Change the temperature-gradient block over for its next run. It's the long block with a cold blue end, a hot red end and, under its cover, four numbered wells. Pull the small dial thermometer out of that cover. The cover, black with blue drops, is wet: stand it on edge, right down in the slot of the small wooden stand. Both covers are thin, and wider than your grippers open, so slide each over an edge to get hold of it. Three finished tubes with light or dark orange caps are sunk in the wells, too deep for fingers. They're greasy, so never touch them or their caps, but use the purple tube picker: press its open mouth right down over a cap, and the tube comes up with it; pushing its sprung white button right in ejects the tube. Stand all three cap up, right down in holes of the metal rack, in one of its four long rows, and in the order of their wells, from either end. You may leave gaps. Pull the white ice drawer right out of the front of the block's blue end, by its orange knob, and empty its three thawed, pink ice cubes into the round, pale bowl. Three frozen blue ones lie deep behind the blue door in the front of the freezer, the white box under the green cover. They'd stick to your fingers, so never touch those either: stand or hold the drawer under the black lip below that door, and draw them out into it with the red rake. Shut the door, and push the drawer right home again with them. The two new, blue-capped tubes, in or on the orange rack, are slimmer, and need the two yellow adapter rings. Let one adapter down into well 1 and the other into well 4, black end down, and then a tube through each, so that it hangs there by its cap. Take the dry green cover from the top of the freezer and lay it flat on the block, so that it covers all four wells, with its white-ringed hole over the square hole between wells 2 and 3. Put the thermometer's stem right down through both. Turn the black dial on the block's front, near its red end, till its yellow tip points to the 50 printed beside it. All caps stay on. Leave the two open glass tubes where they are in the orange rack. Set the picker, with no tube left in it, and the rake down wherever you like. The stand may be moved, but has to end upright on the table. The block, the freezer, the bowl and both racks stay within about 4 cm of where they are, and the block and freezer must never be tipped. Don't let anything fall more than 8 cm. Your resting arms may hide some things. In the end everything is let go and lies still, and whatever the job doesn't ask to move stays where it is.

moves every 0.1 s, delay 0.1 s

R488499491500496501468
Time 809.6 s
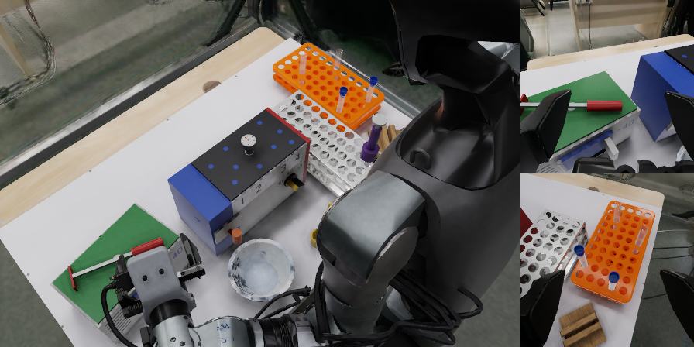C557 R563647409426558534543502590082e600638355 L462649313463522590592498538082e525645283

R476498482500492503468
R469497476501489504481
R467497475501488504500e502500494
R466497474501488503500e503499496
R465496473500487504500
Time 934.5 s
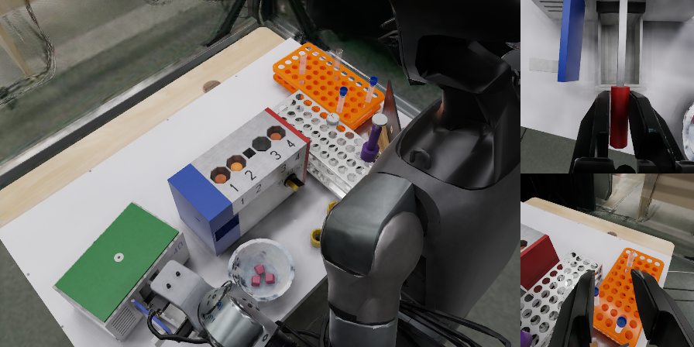C557 R555633409411538525528502596030e621612361 L475676297459588525553501585015e523632262

Le497496497
hold
hold
hold
hold
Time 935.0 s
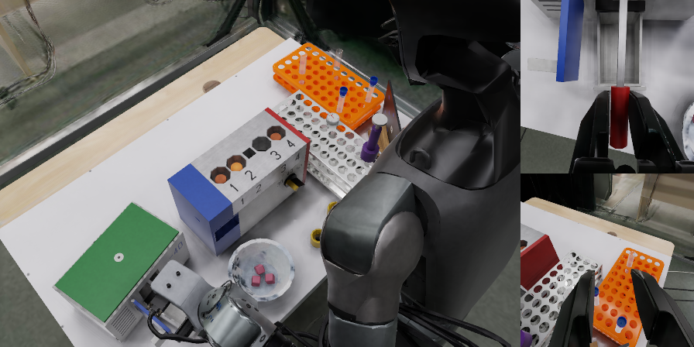C557 R555633409411538525528502596030e621612361 L475677297460588525553501585015e522631261

hold
L494499503
L489497507
L483498511
L480499513
L478501512
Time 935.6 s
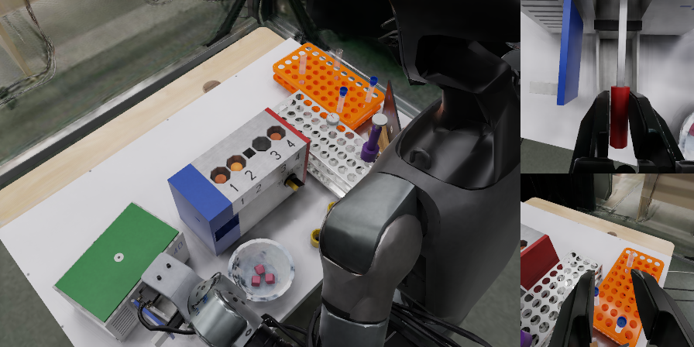C557 R555633409411538525528502596030e621612361 L470676300459588525553501585015e517632264

L480503513
L479503513e476496511
L478502513e476495511
L486501509
L495501505
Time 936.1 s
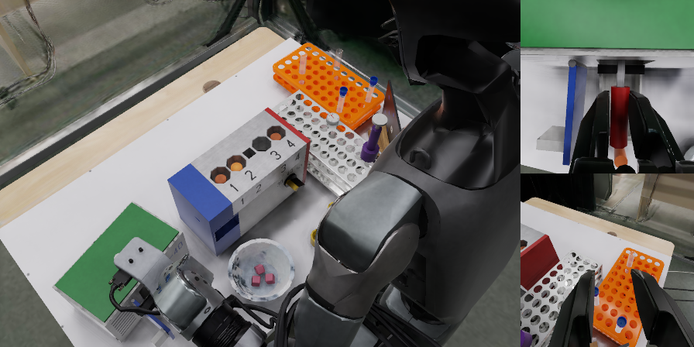C557 R555633409411538525528502596030e621612361 L460676306460589524553501585015e507632269

L499501501497500494490
L498501502493500489490
L501502501494501490490
L503503499496501494490e491495503
L508501494
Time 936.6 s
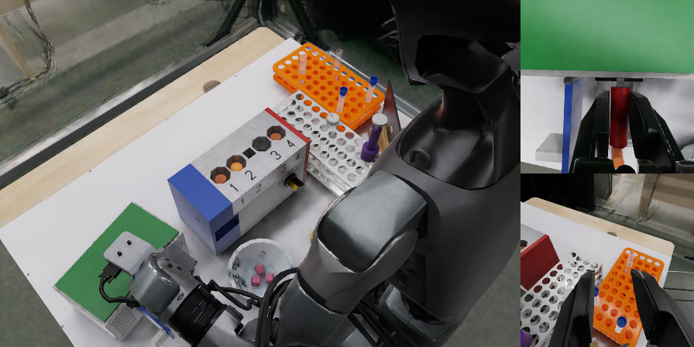C557 R555633409411538525528502596030e621612361 L459677307469593519553501585015e501632273

L511499494
L516498493
L516498492e512494483
L516497491e511491481
L515496494
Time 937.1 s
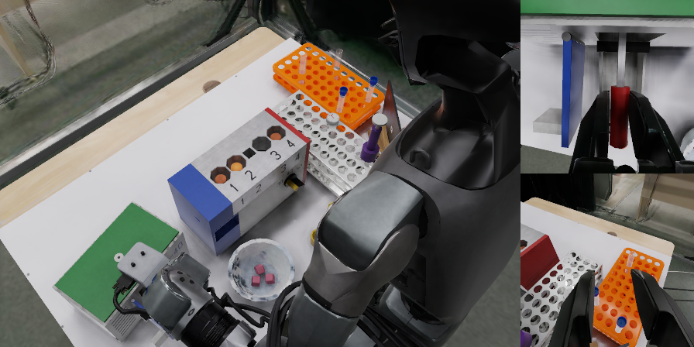C557 R555633409411538525528502596030e621612361 L465678302470594517553502585015e505630268

L514496495
L513496495
L513496494
L513496494
L511496493
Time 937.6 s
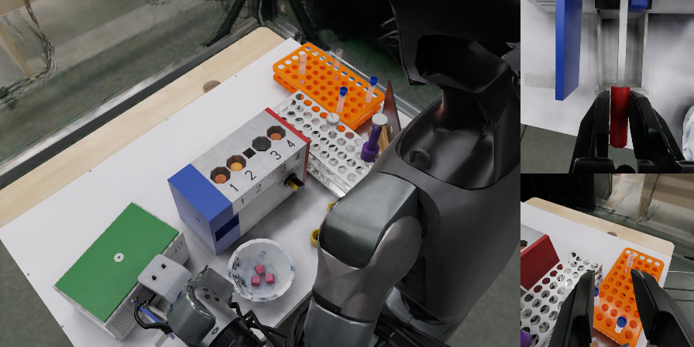C557 R555633409411538525528502596030e621612361 L473678298471594517553501585015e512628262

L509497494502500503490
L503497497501500503490
L502497497501500503490
L502497497501500503490
L504498495501500503490
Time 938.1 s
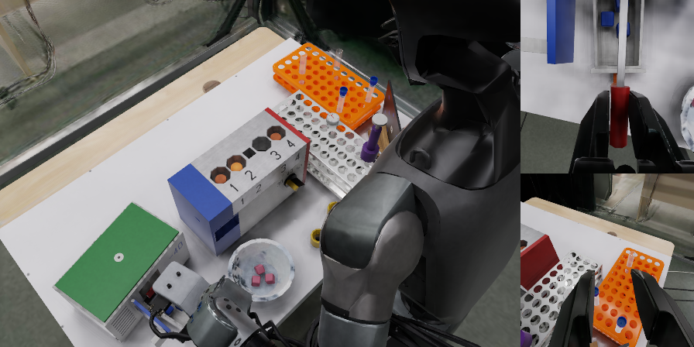C557 R555633409411538525528502596030e621612361 L479678295471594519553500585015e517627259

L500498498
L500498498
L501498497
L503499495
L502499496
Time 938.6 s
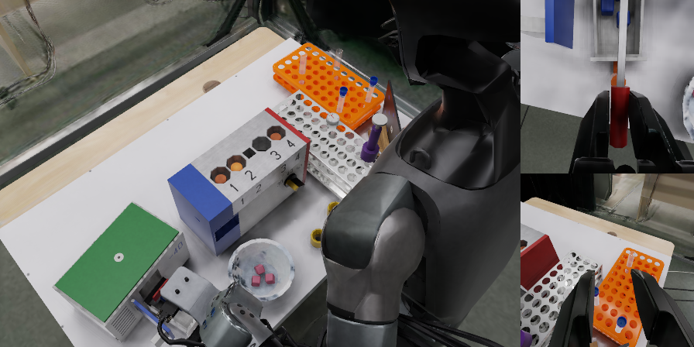C557 R555633409411538525528502596030e621612361 L481678294470593520553500585015e520626257

L500498498
L498498499
L497498499
L498499499
L498499499
L498499499
L498499499
L498499499
L498499499
L498499499
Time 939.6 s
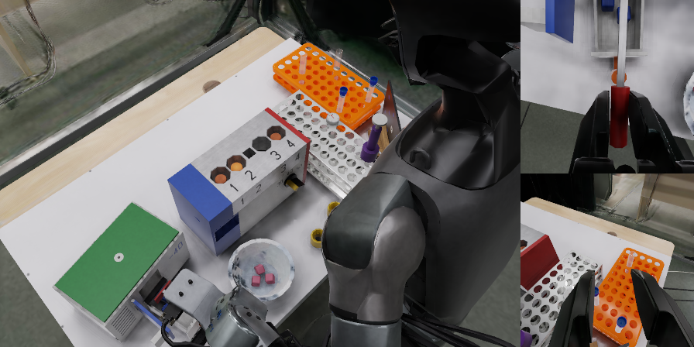C557 R555633409411538525528502596030e621612361 L482677293469593520553500585015e522625257

L498499499
L498499499
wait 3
L505497499501503502490
L511494500501506503490
L513497506503511505490
L512501513505516506490
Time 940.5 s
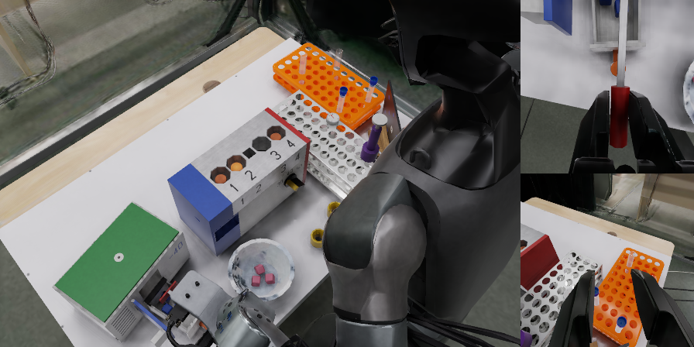C557 R555633409411538525528502596030e621612361 L484676293468592522557500582015e524623255

L513506515505519506490
L515507516505520506490
L511511514505515505490
L509515510504511504490
L505514506502506502490
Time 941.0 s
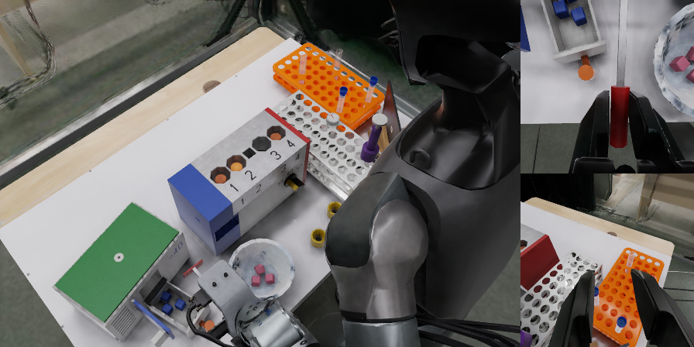C557 R555633409411538525528502596030e621612361 L489679298467588535575501566015e528620253

L504513502500503501490
L503512501
L503511501
L503511501
L503510501
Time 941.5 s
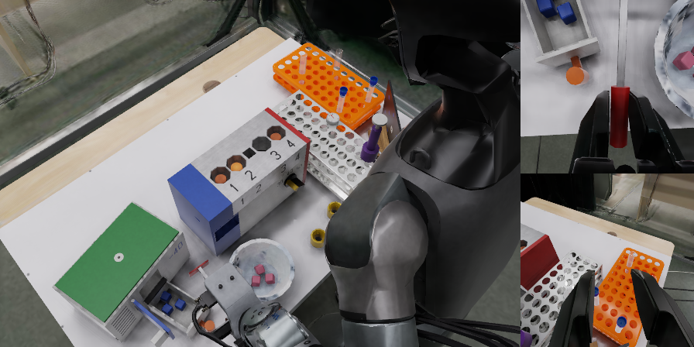C557 R555633409411538525528502596030e621612361 L490684299467587537577502564015e528621254

L502510500
L502508500
L502505501
L503503501
L503502501
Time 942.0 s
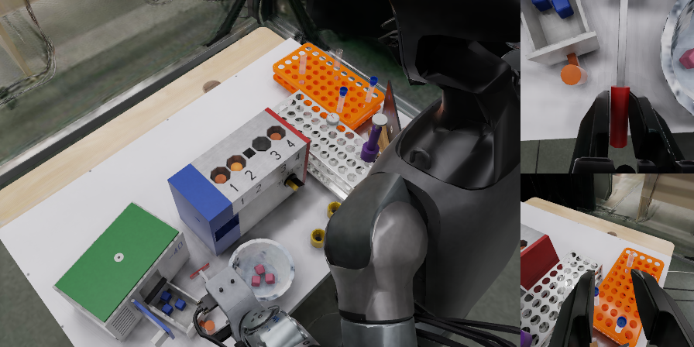C557 R555633409411538525528502596030e621612361 L490686299467587537577502564015e528623255

L502502501
L502502501
L503502501
L503501501
L503501501
L502501501
L502501501
L503501501
L502501501
L502501501
L502501501
L502501501
L502501501
L502501501
L502501501
hold
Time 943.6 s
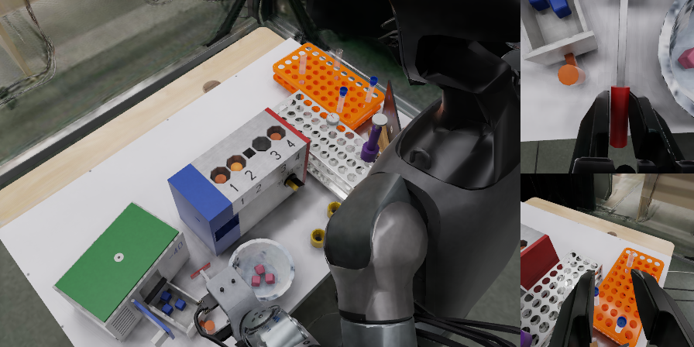C557 R555633409411538525528502596030e621612361 L490687299467587537577502564015e528623255

hold
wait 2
L500505500
L500509500
L500510499
L500509499
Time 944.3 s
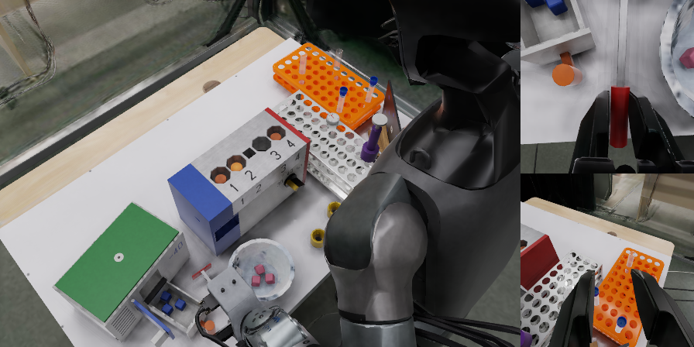C557 R555633409411538525528502596030e621612361 L490689299468587537577502564015e528624255

L500507499
L500507500
L500508500
L500507500
L501505499
